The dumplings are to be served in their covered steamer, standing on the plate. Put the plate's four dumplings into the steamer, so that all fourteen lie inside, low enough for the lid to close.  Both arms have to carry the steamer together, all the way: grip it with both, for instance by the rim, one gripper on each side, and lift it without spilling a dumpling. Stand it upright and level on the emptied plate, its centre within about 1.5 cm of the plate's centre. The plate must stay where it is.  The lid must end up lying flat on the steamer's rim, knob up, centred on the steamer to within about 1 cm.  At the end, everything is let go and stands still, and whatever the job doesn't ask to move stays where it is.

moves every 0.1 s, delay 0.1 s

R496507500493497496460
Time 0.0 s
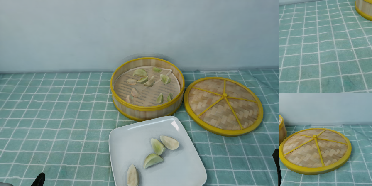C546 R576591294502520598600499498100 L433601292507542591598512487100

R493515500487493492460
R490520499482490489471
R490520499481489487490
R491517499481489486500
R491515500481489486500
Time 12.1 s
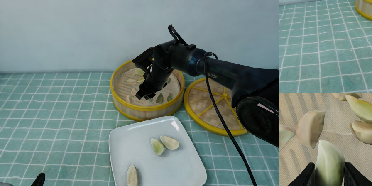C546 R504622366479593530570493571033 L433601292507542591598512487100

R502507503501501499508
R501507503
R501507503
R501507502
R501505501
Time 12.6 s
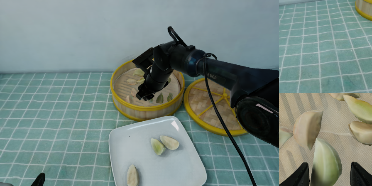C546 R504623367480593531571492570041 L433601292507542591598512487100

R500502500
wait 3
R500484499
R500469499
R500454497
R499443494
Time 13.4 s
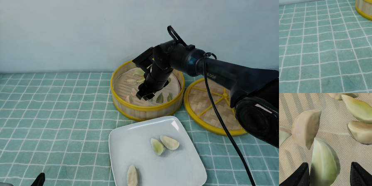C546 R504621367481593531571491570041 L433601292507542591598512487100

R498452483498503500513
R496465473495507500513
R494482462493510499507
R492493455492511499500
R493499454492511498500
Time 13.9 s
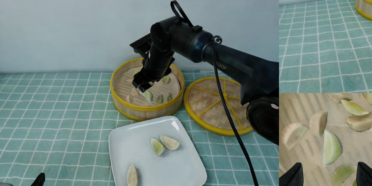C546 R503606360483594529577494564054 L433601292507542591598512487100

R493500454492512498500
R494500454493512498500
R494499453493512499500
R494499453493512499500
R494499453492512499500
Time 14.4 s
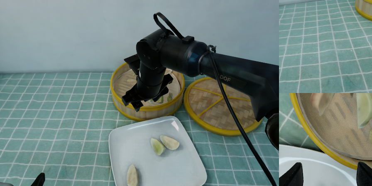C546 R499608341490597522586498551054 L433601292507542591598512487100

R494499454492513498500
R495500453491514498500
R495500452491514498500
R496501455491513498500
R496504455492512498500
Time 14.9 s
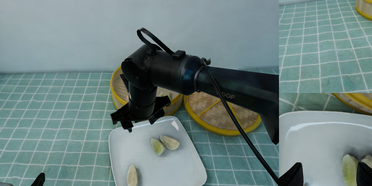C546 R496609323495599513594500533054 L433601292507542591598512487100

R495506454492512499500
R494508455492510499500
R495504467494507500500
R496504473495507500500
R497504475495506500500
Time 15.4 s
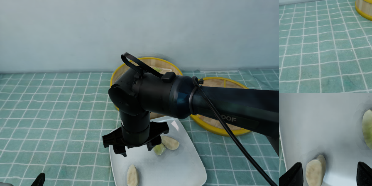C546 R493612308498600506598500522054 L433601292507542591598512487100

R497504477495506500500
R497503479496505500500
R496502482497504500500
R496501485497504501500
R497500487497503501500
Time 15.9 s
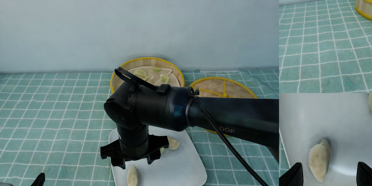C546 R493615302501600502599499515054 L433601292507542591598512487100

R497501487497503501500
R497501487497503501500
R497500487498503501500
R498499490
R498498493
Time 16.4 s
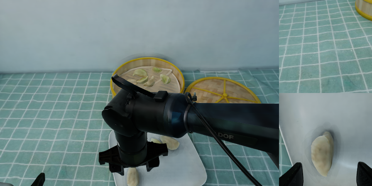C546 R492616299501600501599499511054 L433601292507542591598512487100

R499497495
R499496495
R499496495
R499496496
R499497496
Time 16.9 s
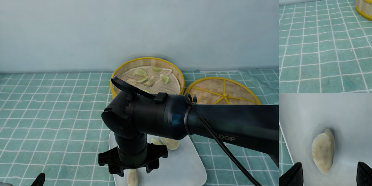C546 R492616298500600501599500511054 L433601292507542591598512487100

R500499497
hold
hold
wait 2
R500509500500503500500
R499518499500507500500
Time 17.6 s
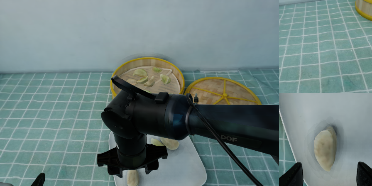C546 R492616298500600500599500510054 L433601292507542591598512487100

R499523499500506500500
R498525500500504500500
R499525500
R499524501
R499521501
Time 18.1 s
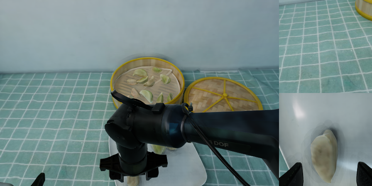C546 R492623297499600500600501504054 L433601292507542591598512487100

R499518501
R499512501500500500495
R500508500500500500495
R500506500500500499492
R500505500500500499492
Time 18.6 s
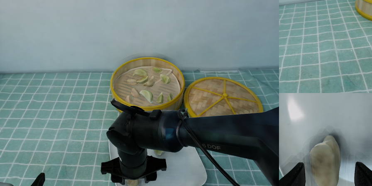C546 R492627297499600500600501504047 L433601292507542591598512487100

R500505501500500499492
R500505501500500499492
R500504501500500499492
R500502501500500500492
R500501501500500500492
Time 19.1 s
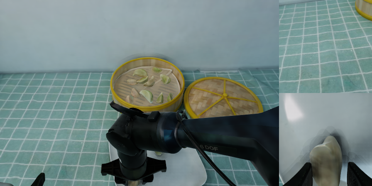C546 R492628297500600500600500504033 L433601292507542591598512487100

R500500501500500500492
R500500501500500500492
R500500501500500500492
R499499500500499500492
R499499500500499500495
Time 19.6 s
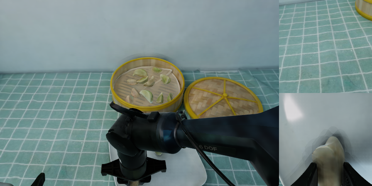C546 R492628297500600500600500504024 L433601292507542591598512487100

R499499500500500500495
R500489501500500500506
R500479500
R502466503
R503455506
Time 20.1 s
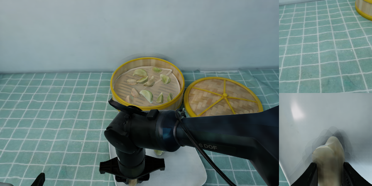C546 R491626297499600500600501504024 L433601292507542591598512487100

R503465505
R504479503
R505491501
R504495500
R502495500
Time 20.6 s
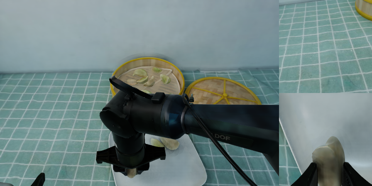C546 R491617299500600500600500504024 L433601292507542591598512487100

R501497500
hold
hold
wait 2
R501493512502499501500
R503486523504497502500
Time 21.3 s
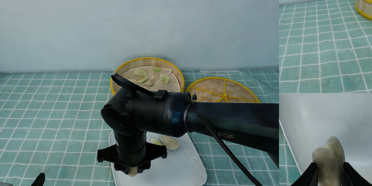C546 R492615299499600500600501505024 L433601292507542591598512487100

R505480534506496503500
R506478539507496503500
R506480537506496502500
R507484539507495501500
R508489541507494501500
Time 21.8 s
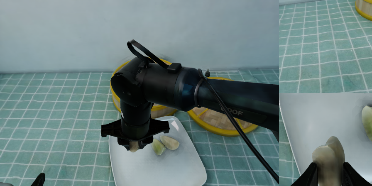C546 R493607312493600506599506508024 L433601292507542591598512487100

R508494540507495501500
R508500542506495500500
R506502544506495501500
R506504542506495501500
R506504543507495501500
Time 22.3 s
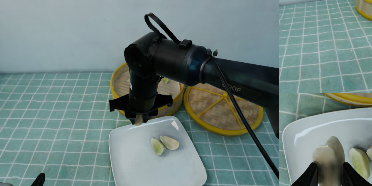C546 R496604328490599513599508515024 L433601292507542591598512487100

R505503545507495502500
R503502544507495502500
R503503545507495502500
R502504545508495503500
R501505538507495503500
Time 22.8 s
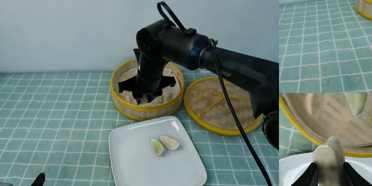C546 R499604345486597520597509522024 L433601292507542591598512487100

R501512532505496503500
R499519528504497502500
R498527521503498502500
R497530514
R497526509
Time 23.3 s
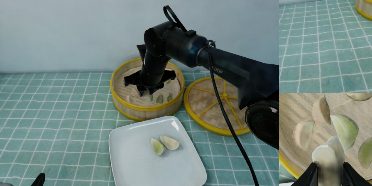C546 R500609356483595525596510526024 L433601292507542591598512487100

R497524505
R497522503
R497520503
R498518503
R498516502
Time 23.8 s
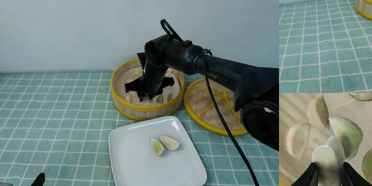C546 R500617357483595525596511527024 L433601292507542591598512487100

R498513502
R498513502
R498514502
R499515502
R499512502500500500514
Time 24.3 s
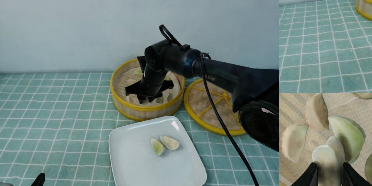C546 R500620357482595525596511527024 L433601292507542591598512487100

R499509502500500500513
R499507502501500500508
R498506502
R498506502
R499505501
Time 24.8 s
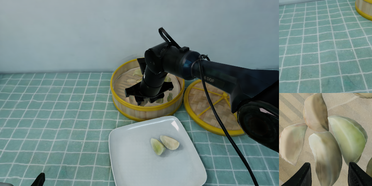C546 R500621357482595526596511527037 L433601292507542591598512487100

R499505500
R500504499
R500503499
R500502499
R500502499
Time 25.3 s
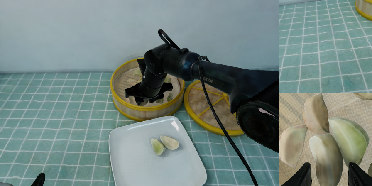C546 R499622358482595526596511527037 L433601292507542591598512487100

R500502499
R500502499
hold
hold
hold
R501498501
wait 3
R501484500
R501470500
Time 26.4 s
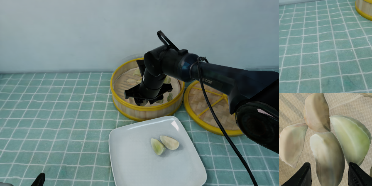C546 R499622357482595526596511527037 L433601292507542591598512487100

R502456498
R503446496
R506454490500494500519
R508466485499489498520
R511482480498482495510
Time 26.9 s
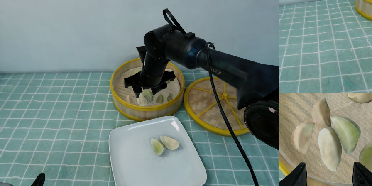C546 R501608355483595525595509531055 L433601292507542591598512487100

R513492475497478494500
R515498471496476494500
R515500469496476494500
R515500469496476494500
R514501470497476495500
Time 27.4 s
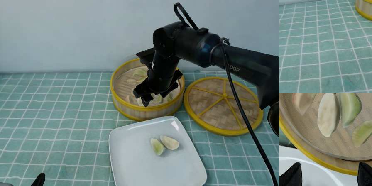C546 R508608345487598515581502558056 L433601292507542591598512487100

R514502470497475495500
R513503470497475495500
R513504472497475495500
R512505472497476495500
R506502481499483498500
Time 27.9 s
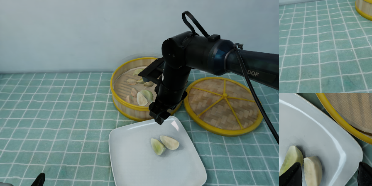C546 R515612334493600505558500581056 L433601292507542591598512487100

R505502483499484498500
R504502485500485498500
R504503484499484498500
R502501489500488499500
R502499491500490499500
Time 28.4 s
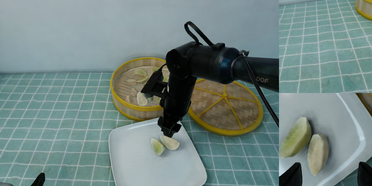C546 R519614328497600501544501590056 L433601292507542591598512487100

R502499492501491499500
R502499492501491499500
R502499492501491499500
R501499493500492500500
R501499493500492500500
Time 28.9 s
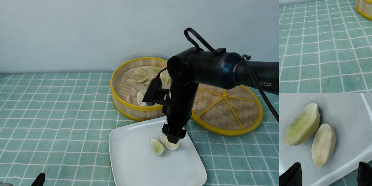C546 R521616324499600499534501594056 L433601292507542591598512487100

R501499493500492500500
R499497495501494500500
R498496498501496501500
R497496500
R497496500
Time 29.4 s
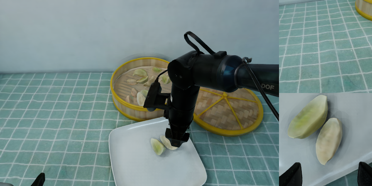C546 R522617323501600498528502596056 L433601292507542591598512487100

R497496499
R497495499
R498496499
R498498499
R498499499
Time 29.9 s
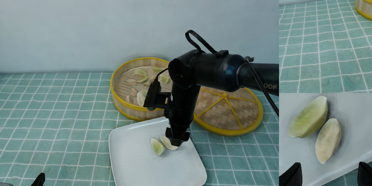C546 R521616323500600499527501596056 L433601292507542591598512487100

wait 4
R499509501500508500495
R499517502500516500495
R499521502500515500500
R500523502499510500500
R500522501499505499500
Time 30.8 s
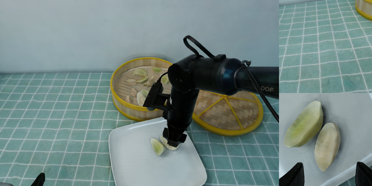C546 R521619323499600500537500593052 L433601292507542591598512487100

R501520501
R501520500
R501520500
R501519500
R501518500
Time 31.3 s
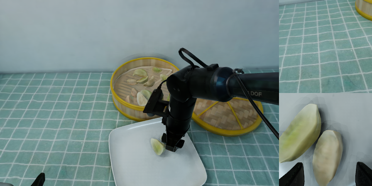C546 R520626323499600500539500592052 L433601292507542591598512487100

R501514500499501499495
R501509500499501499495
R501506500499501499492
R502505500499501499492
R501505500499501499492
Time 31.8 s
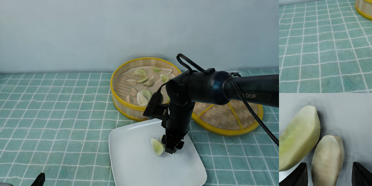C546 R520628323499600500539500592043 L433601292507542591598512487100

R501505500499501499492
R501504500500501499492
R501502500500501500492
R501501501500500500492
R501501500500500500492
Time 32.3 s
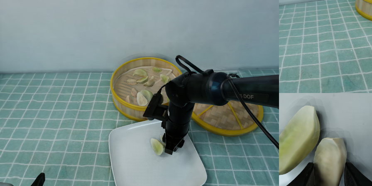C546 R520629323499600499540501592027 L433601292507542591598512487100

R500500500500499500492
R500501499500500500492
R501501499500500500495
R501501499500500500495
R501489499500500500506
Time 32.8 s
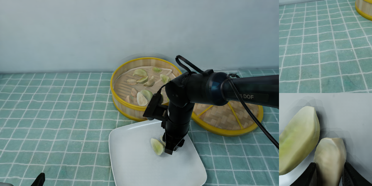C546 R520629323499600500540501592025 L433601292507542591598512487100

R500478499
R500462503
R498448507
R498458507
R500474503
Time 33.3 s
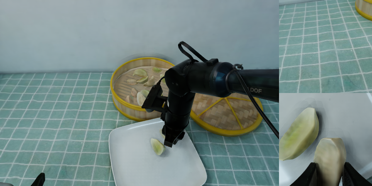C546 R519620324499600500540500592025 L433601292507542591598512487100

R501488501
R501492500
R501492501
R501492502
R501493501
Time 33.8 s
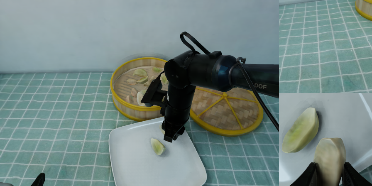C546 R519617325500600500540501592025 L433601292507542591598512487100

R500495501
R500497501
hold
hold
hold
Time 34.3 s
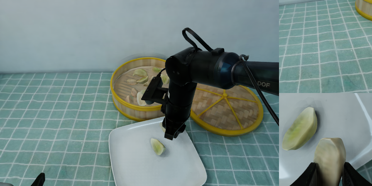C546 R520616325499600500540500592025 L433601292507542591598512487100

hold
R499490511502505502500
R499479522504510504500
R499475532506515506500
R498477536506517506500
R498483532504515505500
R498492534504516506500
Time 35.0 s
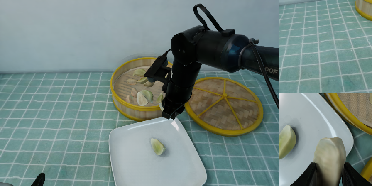C546 R519606336494599509552496585025 L433601292507542591598512487100

R498498537504517506500
R498502533503515506500
R497503536504515506500
R495503540505516507500
R495503541505516507500
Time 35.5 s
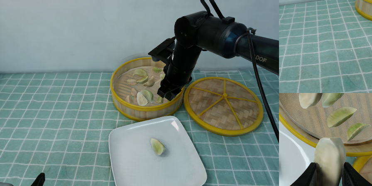C546 R519604351489598517570495571025 L433601292507542591598512487100

R495503544506517507500
R495504545507517508500
R496504538506515507500
R497511534505513506500
R497518531505511505500
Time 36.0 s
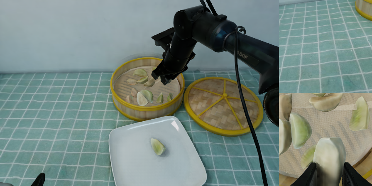C546 R518604365486595526582497557025 L433601292507542591598512487100

R497528523503508503500
R497532516502504502500
R498528510
R499525507
R499523505
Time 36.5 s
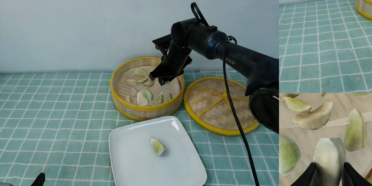C546 R517613372485594530586498550025 L433601292507542591598512487100

R499521504
R500520503
R500518503
R500515502
R500514502
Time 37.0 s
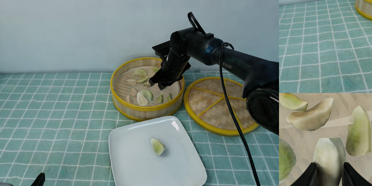C546 R517618372485594530587498550025 L433601292507542591598512487100

R500515502
R500516503
R500514502501501500514
R500511502500501500514
R500508502500501500508
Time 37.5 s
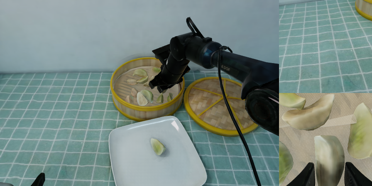C546 R517622372484594530587498550037 L433601292507542591598512487100

R500506502
R500505502
R500505502
R500505502
R500503502
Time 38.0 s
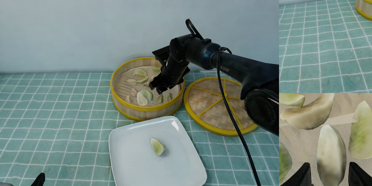C546 R517623372485594530587498550038 L433601292507542591598512487100

R500501502
hold
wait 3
R500485500
R500472499
R500459496
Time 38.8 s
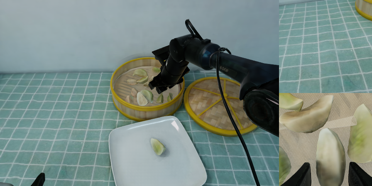C546 R517622373484594531587498550038 L433601292507542591598512487100

R501450493
R500456484498500499518
R499466476496499498518
R496484464494498496510
R493496455492497495500
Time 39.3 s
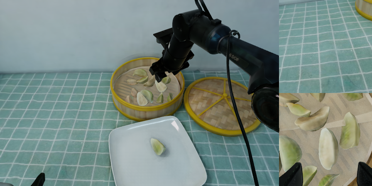C546 R518606371485594531587498549055 L433601292507542591598512487100

R492502457492497496500
R493503456492497496500
R494503454492497496500
R495503454492498496500
R494504454491497496500
